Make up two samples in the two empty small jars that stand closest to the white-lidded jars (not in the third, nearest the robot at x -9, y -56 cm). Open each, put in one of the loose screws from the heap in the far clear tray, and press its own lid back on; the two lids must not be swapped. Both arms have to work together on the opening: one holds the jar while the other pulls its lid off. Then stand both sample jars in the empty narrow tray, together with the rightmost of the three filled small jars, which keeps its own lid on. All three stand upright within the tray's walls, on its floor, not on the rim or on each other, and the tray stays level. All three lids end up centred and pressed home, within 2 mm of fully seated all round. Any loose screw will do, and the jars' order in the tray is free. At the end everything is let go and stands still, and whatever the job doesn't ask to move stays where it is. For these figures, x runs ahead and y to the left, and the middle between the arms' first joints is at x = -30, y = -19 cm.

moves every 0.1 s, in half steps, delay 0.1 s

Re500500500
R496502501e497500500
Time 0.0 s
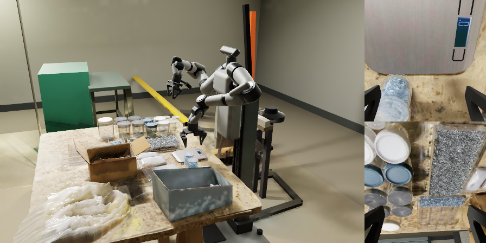C520 R483643746472594483536494407090e531620827 L517689662502600502594497535089e583601626

R491502502e494498499 L503502500
R484504502499502498500e493496500 L502502499
R480502503e492496499
R475502504499502498500e489494498
R472502503499502498500e489492498
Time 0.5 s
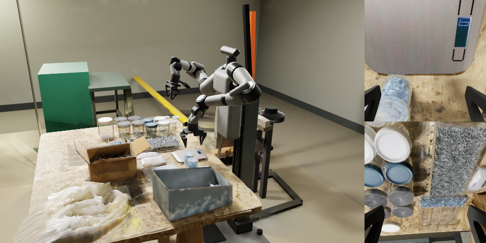C520 R480644747473595483534493406090e530619827 L517689662502600502594497535089e583601626

R470504503499504498500e486490498
R468504504e486488498
R464506505499502498500e483488498
R464504505498502497500e483486498
R465506507499504498500e483484498
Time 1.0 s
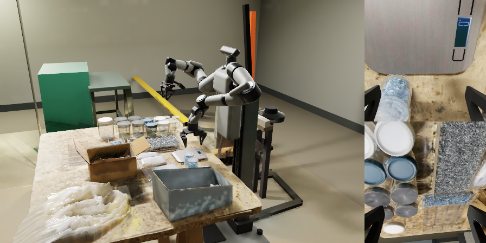C520 R473646748474595482532491406090e527616827 L517689662502600502594497535089e583601626

R466506508499504498500e483484498
R466508508500502497500e482482499
R466506508500502497500e482480496
R469508509500502497500e483478498
R474516509501502494500e484480499
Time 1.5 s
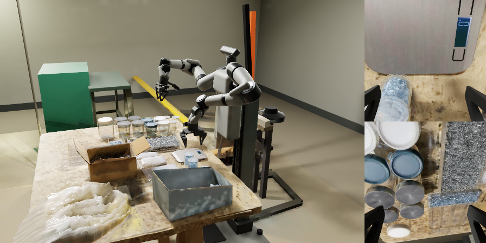C520 R464648749478596482528489405090e523612825 L517689662502600502594497535089e583601626

R480520513502502493500e486480498
R481516512502500496500e487476500
R487518512504500495500e489474498
R491516512504498495500e492474499
R494514512505498496500e493472498
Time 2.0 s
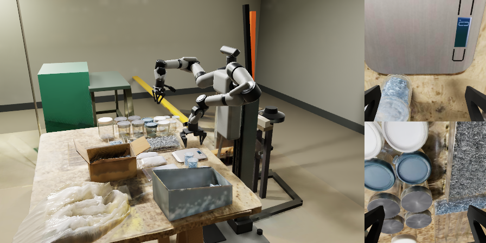C520 R460654752484597483526488404090e520606824 L517689662502600502594497535089e583601626

R500522517505498494500e496472498
R506522515505498494500e499474498
R510518513505496496500e502472496
R516520515506496495500e505472496
R519518515505496494500e506474495
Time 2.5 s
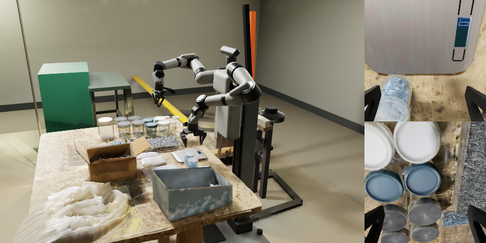C520 R461661757491599488525491404090e519599823 L517689662502600502594497535089e583601626

R520514513504494495500e508476494
R526522518507494492500e510478493
R533526520510494493500e512478493
R534524522508494494500e517478492
R534522522507494492500e518480491
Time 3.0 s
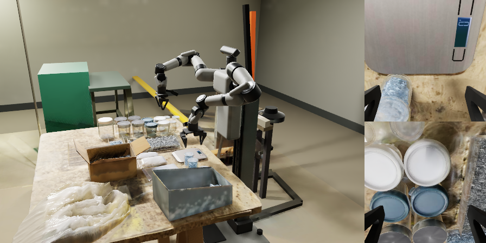C520 R468668762498600493528494404090e521593823 L517689662502600502594497535089e583601626

R529514518506494495500e518484491
R531516521506494495500e520484490
R536518521505494494500e520486490
R529512515505494496500e520488490
R528512517506496495500e519490488
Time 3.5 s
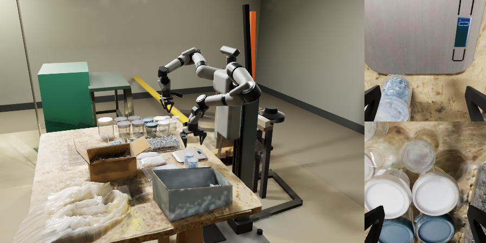C520 R476673768504600498532497405090e523589822 L517689662502600502594497535089e583601626

R528512517506496495500e519492488
R523510517505496496500e519494488
R522508513e519496488
R509502506502496499500e516498488
R502498499e510500487
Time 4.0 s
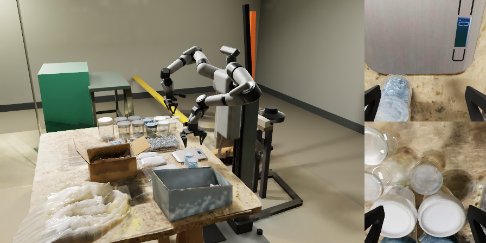C520 R482676772508600503534500406090e526586822 L517689662502600502594497535089e583601626

Re509502488
R513508500e510502487
R507504500e510502487
R504502499e510502487
R504502499e512502489
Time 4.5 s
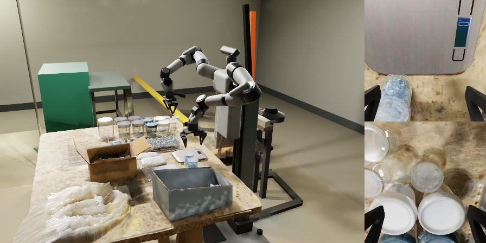C520 R482675772507600503535500406090e525586822 L517689662502600502594497535089e583601626

Re510502487
Re510502487
R503502500e512502489
R506504501e512502489
R504504499e512502489
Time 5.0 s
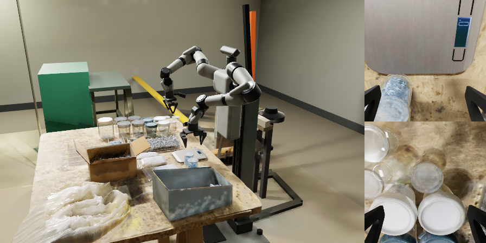C520 R482675772507600503535500406090e525586822 L517689662502600502594497535089e583601626

R504502499e510502487
R504502499e512502489
R503502500e512502489
Re510502487
Re510502487
R503502500e512502489
R504504499e512502489
R504502499e512502489
R504504499e512502489
R504502499e512502489
R504502499e512502489
R504502499e512502489
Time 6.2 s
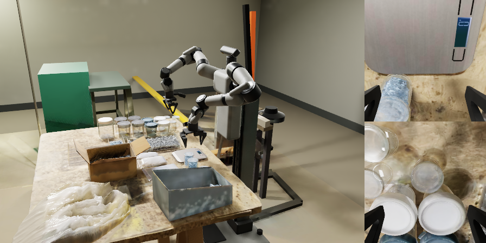C520 R482676772507600503535500406090e525586822 L517689662502600502594497535089e583601626

Re512502489
Re512502489
Re512502489
Re512502489
L496498488492508499500
L492498476483516498500
L487496472479522499494
L483494470478522501494
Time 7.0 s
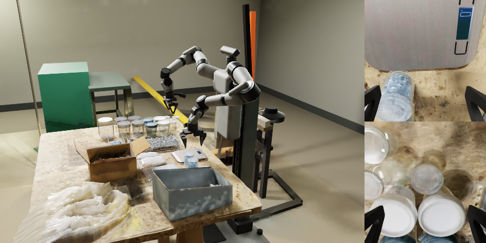C520 R482676772508600503535500406090e525586822 L516690659504600495596498529088e582600627

L486494475482518499500e481472512
R504514499500500500487 L489496478484514499495e481472512
R504526499500500500487 L484492479486514501495
R503532500500500500494 L484494482488514501500
R504534499 L490498480487512500500
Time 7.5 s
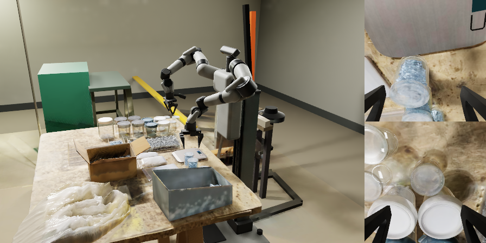C520 R482678772507600504535501406075e525587822 L514689654502598480599501514079e578596629

R503532498 L494498482489510498500
R504532499 L494502485490510497500
R503532500 L492506483490510500500
R504534499 L495508484490510500500
R503534498 L495508484492510499500
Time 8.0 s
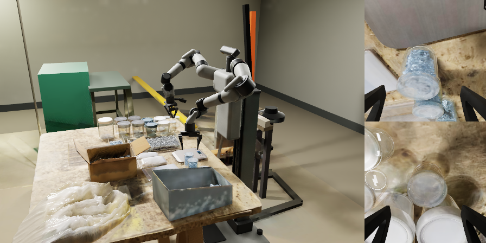C520 R483685772507600504535501406076e523592823 L512690650501596472600501506079e576595630

R504534499 L493506480490510500500
R503524500 L498506487492506499500
R503522500 L498514491
R500526503 L497522490
R501532502 L499528486
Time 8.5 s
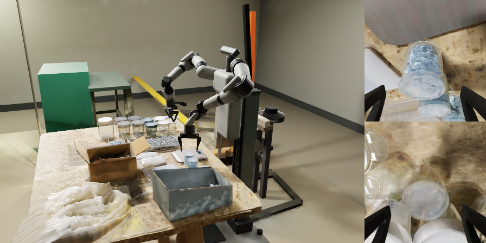C520 R483690772507600504536501407076e522595823 L511691648499594467600501500079e575595630

R503530500 L499530488
R503520500 L498518494
R500510500 L498506497
R500504500500502500469 L494500499500502503465
R500502500500502500469 L494500499500502503465
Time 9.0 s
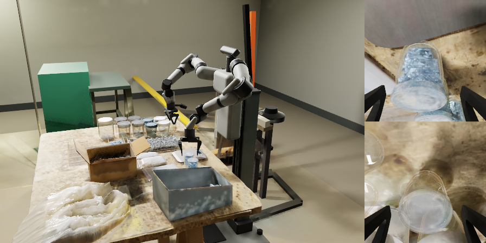C520 R484695772508600503535500406069e522599824 L512696645500594466600500501072e574597630

R501502502500500500482 L494500499500502503478
R500502503500500500491 L497500500500502500490
R501504502500500500491 L497502500500502500490
R501502502500500500491 L497502500500500500490
R509472498500502500490 L499468498
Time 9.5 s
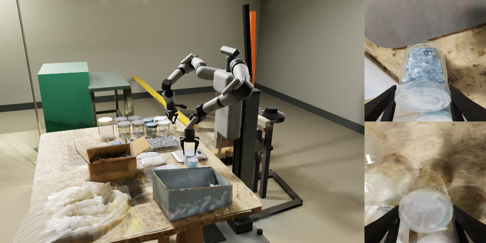C520 R483695772507600503535500406055e522598824 L511696645500594466600500500055e574597630

R518442497500504500490 L499438498
R516448488501506502490 L496436495
R506476485502506503490e513486498 L490450493
R514494482501506502490e508506501 L498466497500498500490
R511490472498504501490 L499466498
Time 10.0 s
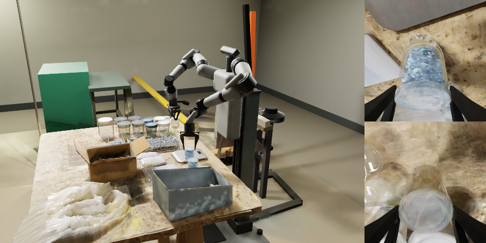C520 R488688770509600503531500405055e524591823 L511687644500594466600500500055e577592630

R492484473500506507490 L493464498e509472508
R505490474500506503490 L495464496500498503490e510472510
R517494472498504501490 L494464495
R516494475500506500490 L494468495
R513494475500506500490 L494474489
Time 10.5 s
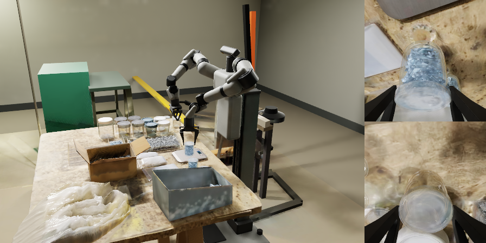C520 R492687763508600502526500403055e525591823 L511679644501594466600500502055e580587632

R511496474501506502490 L490476483
R515496471500506500490 L487476477498498501490
R515496471498506501490 L488478474
R512496473498506501490 L488478471
R515496474 L487478472498496501490
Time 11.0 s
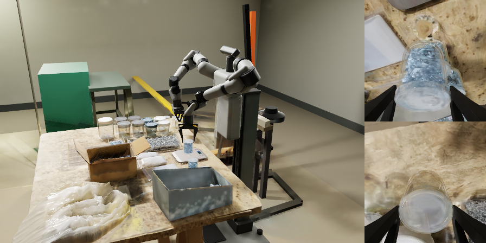C520 R495686757508600502520500402055e525593823 L509675641501594467600500501055e582585632

R515496474500506500490e500500490 L488478474
R515496471500506500490e500498487 L488478474
R495490471500504507490 L487484472
R479484466498504511490 L486488468
R505498474500504503490 L486492468
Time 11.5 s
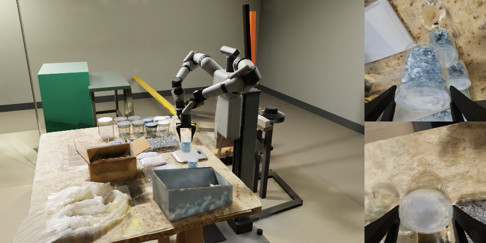C520 R500686751510600501515499401055e525593822 L507672636501594466600500502055e583584632

R514500472500504500490 L487496470500496500490
R517500472502504499490 L487496470
R515500471500506500490e488498484 L488498471
R517502470500506500490e488494481 L488498474
R501494469499504506490 L485496474
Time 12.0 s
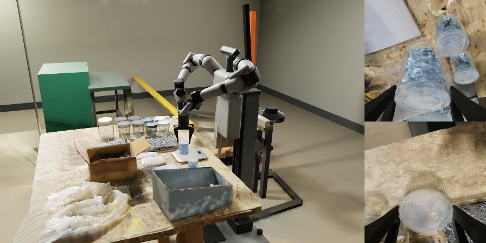C520 R505686744511599501510500400055e522596820 L504672628502594466600500504055e582584632

R490490467498504507490 L483496475
R508500474501504502490 L483496475
R514502472500504500490 L485498474501498502490
R515502471500504500490e483496480 L484496472
R517502472502506499490e482492476 L484496472
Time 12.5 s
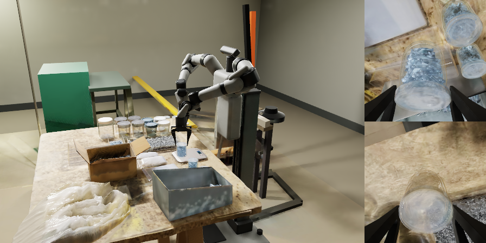C520 R505685738508600500505499400055e519597818 L501671623502594466600499504055e581585631

R505494466500504503490 L481496475
R496492465499504506490 L481498475
R509500473500504500490 L483498475
R514500472500506500490e482494476 L482496473500498503490
R518502471e482490473 L481496475
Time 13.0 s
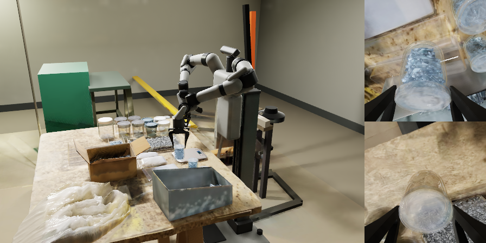C520 R507686731507600500500500400055e515598813 L498672616503594466600499505055e579586631

R509496468498504501490 L479496473
R500496467498506504490 L481496475
R510500470498506501490 L481496472
R513502470500504500490e480496470 L479496473500498503490
R517502472500504500490e479492466 L479496473
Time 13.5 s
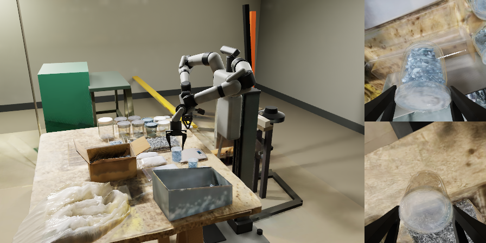C520 R511686723508600499493499400055e510599807 L495672609503594467600499506055e577588630

R510498470500504503490 L481496475
R504502472500504503490 L482496473
R509512478500504500490 L481496472
R510518483500506500490e483502470 L483496470
R510520483500506500490e483500468 L481496472
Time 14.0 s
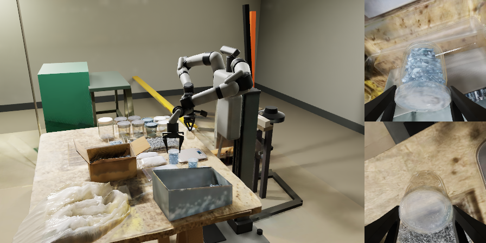C520 R514687717508600498489499401055e505600801 L491672603503594467600499507055e574590630

R507514480500504500490 L480496470
R502512476500506503490 L480496470
R506514478498506501490 L483496470498498501490
R508512484 L486496478
R504514492e493496480 L484498479
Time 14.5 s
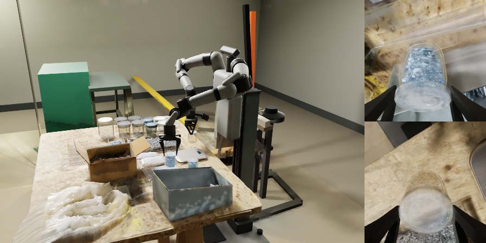C520 R517691713508600498484499401055e502602795 L488673597503594467600500508055e570593630

R499516498501502502490e494492482 L483500478
R497514500 L485500474
R496510495 L486502475
R498512497 L486500478
R499512498 L485500481
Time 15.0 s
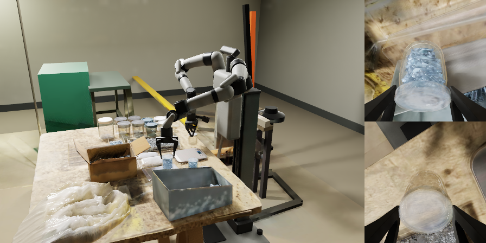C520 R517694712508600498483500401055e501602792 L484674592503594467600500508055e566595630

R500512500 L487498482
R497510500e497494490 L490498483
R497508500e497490490 L491498484
R498508504 L491500484
R498508504 L490500487
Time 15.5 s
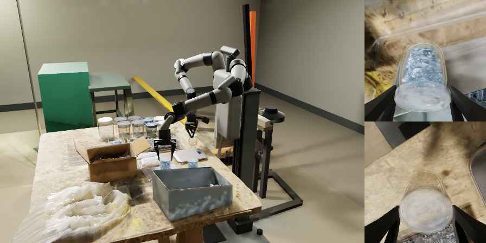C520 R517695712508600497483499401055e500602791 L482675588503594467600500508055e563597630

R498508504 L492498489
R496508505 L490498490
R498508504 L490496487
R496508505 L492496489
R496508505e498488491 L492498489
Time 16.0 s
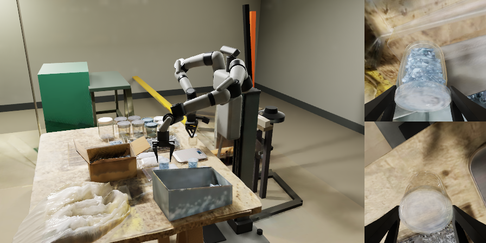C520 R517695711508600497483499401055e500602791 L481676586503594467600500508055e561599631

R496508505e500486490 L492498489
R496508505 L492498489
R496508505 L492498489
R496508505 L490498487
R496508505 L492498489
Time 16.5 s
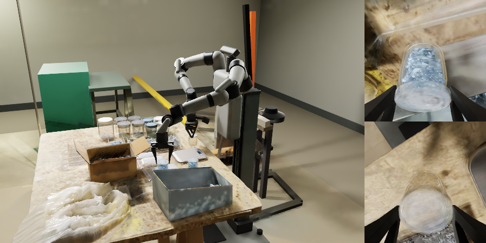C520 R517695711508600497483499401055e500600790 L479677584503594467600499508055e559600631

R498508507 L493498490
R498508507 L495496494
R496508505 L495494496
R496508505 L496492495
R498508507 L495492496
